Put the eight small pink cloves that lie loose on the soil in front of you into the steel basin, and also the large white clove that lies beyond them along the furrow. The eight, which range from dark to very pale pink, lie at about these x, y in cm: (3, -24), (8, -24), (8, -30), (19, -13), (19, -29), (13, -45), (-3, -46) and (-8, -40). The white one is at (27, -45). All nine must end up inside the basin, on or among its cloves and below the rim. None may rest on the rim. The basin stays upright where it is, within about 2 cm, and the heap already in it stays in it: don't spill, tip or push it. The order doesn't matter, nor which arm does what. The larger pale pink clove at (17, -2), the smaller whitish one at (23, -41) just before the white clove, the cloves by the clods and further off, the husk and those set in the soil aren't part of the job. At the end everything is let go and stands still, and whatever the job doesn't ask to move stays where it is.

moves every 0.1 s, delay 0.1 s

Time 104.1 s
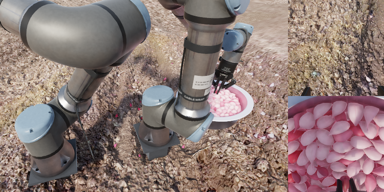C538 R591641438484598490590511459013 L370557441486588545595499531088

R501507495500500500514
R501504497
R500502498
R500502498
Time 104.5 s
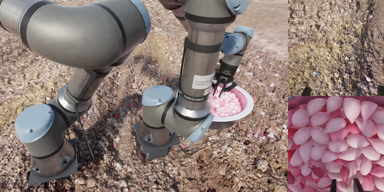C538 R591642437484598490591511459026 L370557441486588545595499531088

R500501498
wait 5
R499494501
R497488502500498500500
R489474509499496499500
R481461517499493499500
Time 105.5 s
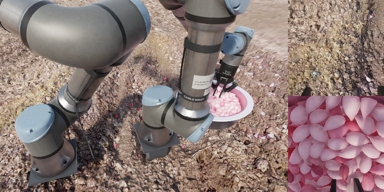C538 R591641436484598490591511459027 L370557441486588545595499531088

R461457530498488498500
R444456540498483497500
R426468547497479497500
R414480551497476496500
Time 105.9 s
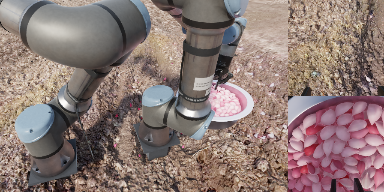C538 R581632444486598486595509469027 L370557441486588545595499531088

R406497549497475496500
R401511545496474496500
R399525539496474496500
R399536533496474496500
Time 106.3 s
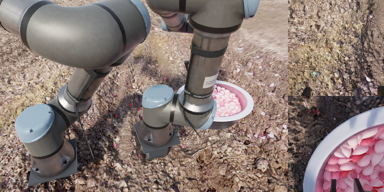C538 R559631456493598481599505489027 L370557441486588545595499531088

R402548527497474496500
R405557521497475497500
R416564515497477497500
R426567510497478497500
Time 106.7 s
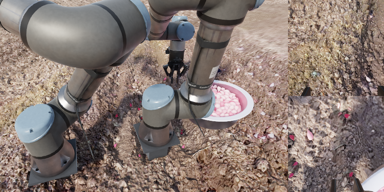C538 R535643462500597477599502511027 L370557441486588545595499531088

R442564505497482498500
R455559502498485498500
R469547501499489498500
R480536500499492499500
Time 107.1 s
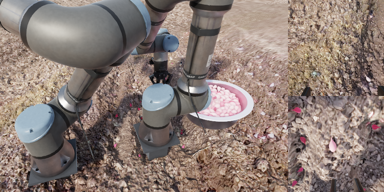C538 R522658464506597475597501525027 L370557441486588545595499531088

R488524500500495499500
R493514500
R496508500
R498504501
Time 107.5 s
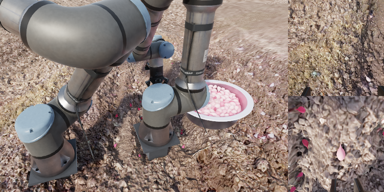C538 R519664464508597475596500529027 L370557441486588545595499531088

R499502501
R499501501
hold
hold
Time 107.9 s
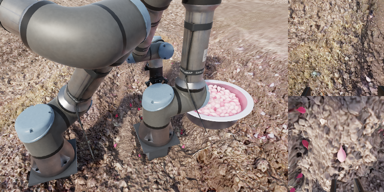C538 R519664464508597476596500529027 L370557441486588545595499531088

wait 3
R500505499500500499500
R499511499500499498500
R499521499501498495500
R498530499502497493500
R498535499502497493500
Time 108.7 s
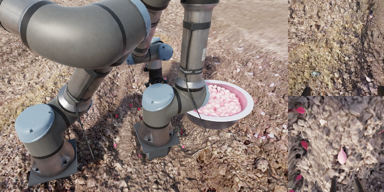C538 R519668464510597476595497530027 L370557441486588545595499531088

R499538499502497493500
R500534499502498495500
R501529499501498497500
R501522500
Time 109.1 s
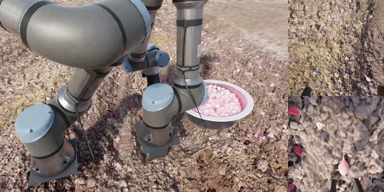C538 R518676463516596478594492532027 L370557441486588545595499531088

R501517500
R501512500
R501508500
R501506500
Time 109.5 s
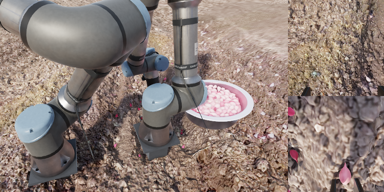C538 R519680463517596478594491533027 L370557441486588545595499531088

R500504500
R500504500
R500503500
R501503500
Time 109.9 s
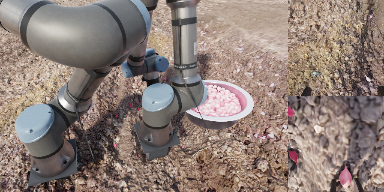C538 R519681464517596478594491533027 L370557441486588545595499531088

R501503500
R501503500
R501503500
hold
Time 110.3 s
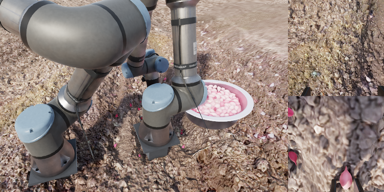C538 R519682464517596478594491533027 L370557441486588545595499531088

hold
hold
hold
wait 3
R500501500500500500474
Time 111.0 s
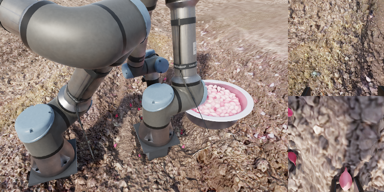C538 R519682464517596478594491533027 L370557441486588545595499531088

R500501500500500500474
R500501500500500500474
hold
R500500500500500500480
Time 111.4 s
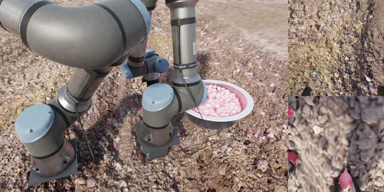C538 R519682464517596478594491533015 L370557441486588545595499531088

R500500500500500500486
R500500500500500500486
R500495500500500500486
R500490500
R500478500
R499466501
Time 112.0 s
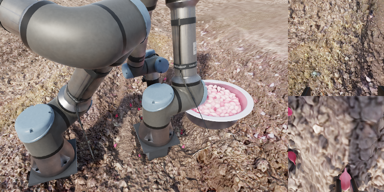C538 R519681463517596478594491533015 L370557441486588545595499531088

R499465501
R499467501
R499476501
R499485501
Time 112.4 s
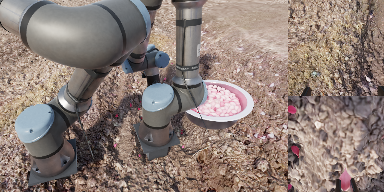C538 R519673463517596478594491533015 L370557441486588545595499531088

R499491501
R499495501
R499497501
R499498501
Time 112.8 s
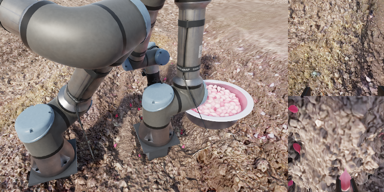C538 R519671463517596478594491533015 L370557441486588545595499531088

hold
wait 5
R502494500
R503488500500501500490
R511469500500503502490
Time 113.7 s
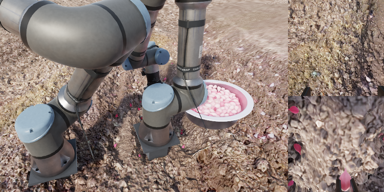C538 R519670464517596478594491533015 L370557441486588545595499531088

R518453500501505503490
R534434499501508506490
R547421498501510508490
R564417494501512510490
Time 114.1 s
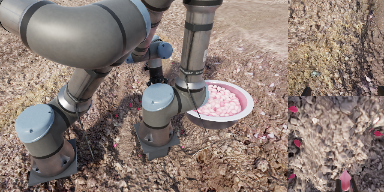C538 R524659464513597478596494529015 L370557441486588545595499531088

R576417491501514511490
R588426483501515512490
R596434477502516513490
R599452469502516513490
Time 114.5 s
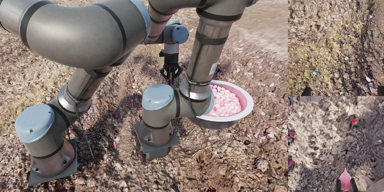C538 R542640462501598478598503517015 L370557441486588545595499531088

R601467463502516513490
R591490460502515512490
R581508460501514511490
R561523466501511508490
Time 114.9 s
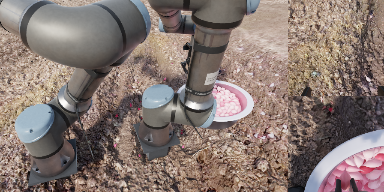C538 R565633454488597480599513504015 L370557441486588545595499531088

R546532473501508506490
R529531481501506504514
R518528487500504503514
R510520491500502502514
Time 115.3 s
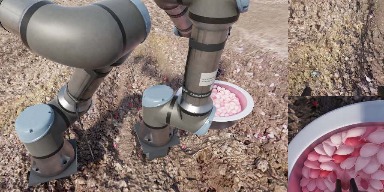C538 R576639448482597482598518498015 L370557441486588545595499531088

R505513495500501501514
R503508497500501501514
R501505498
R501503498
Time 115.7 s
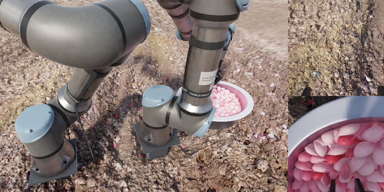C538 R577642447481597483598519497029 L370557441486588545595499531088

R500502498
R500501498
hold
hold
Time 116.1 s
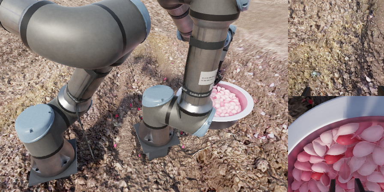C538 R577643446480596482598520497029 L370557441486588545595499531088

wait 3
R503494498
R506488495
R514471488500500500540
R522455481500500500540
R530439474500500500540
R536428468500500500540
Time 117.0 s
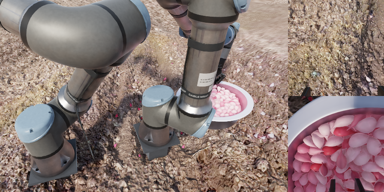C538 R581636443480596482598520496035 L370557441486588545595499531088

R535429469500500499540
R533433470500500499539
R526447476500500499524
R520459482500500500520
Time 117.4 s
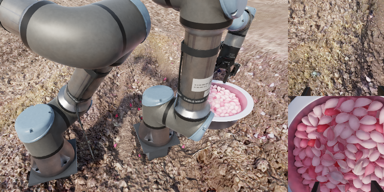C538 R589619436480596482598520496071 L370557441486588545595499531088

R513473488501499500517
R508484493501499500508
R504491497
R502495499
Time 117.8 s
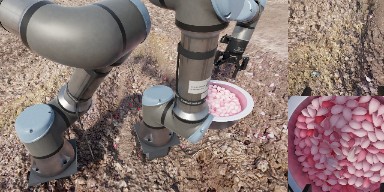C538 R592613433480596482598520497088 L370557441486588545595499531088

R501497500
R501498500
R501498500
hold
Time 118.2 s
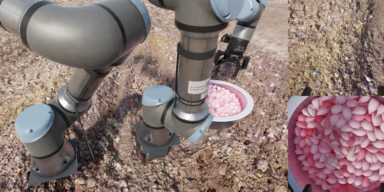C538 R592613433480596482598520497088 L370557441486588545595499531088

hold
hold
hold
hold
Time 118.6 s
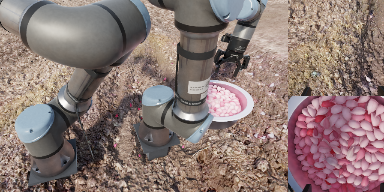C538 R592613433480596483598520497088 L370557441486588545595499531088

hold
hold
hold
hold
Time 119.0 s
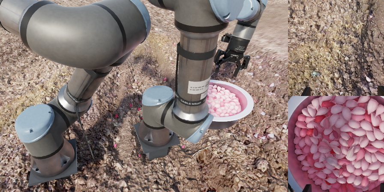C538 R592613433480596483598520497088 L370557441486588545595499531088

hold
hold
hold
hold
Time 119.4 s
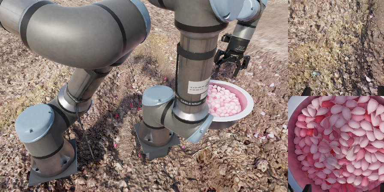C538 R592613433480596483598520497088 L370557441486588545595499531088

hold
hold
hold
hold
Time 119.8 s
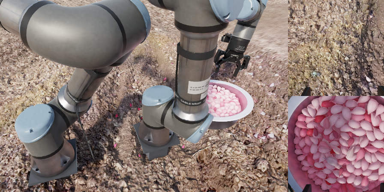C538 R592613433480596483598520497088 L370557441486588545595499531088

done
